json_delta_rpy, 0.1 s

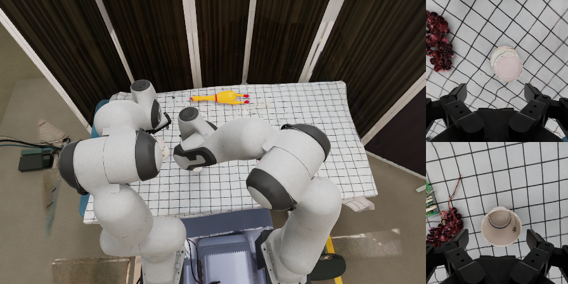R 377 107 122, 0 0 -100, -99 17 0, 85. L 494 282 139, -1 0 -100, -59 81 1, 85. Camera -145 27 1184, 49 0 -87, -3 -100 -2

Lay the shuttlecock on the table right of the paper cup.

{"right": {"position": {"x": 12.5, "y": -3.7, "z": 0.5}, "rotation": {"roll": 0.1, "pitch": 0.0, "yaw": 1.3}}}
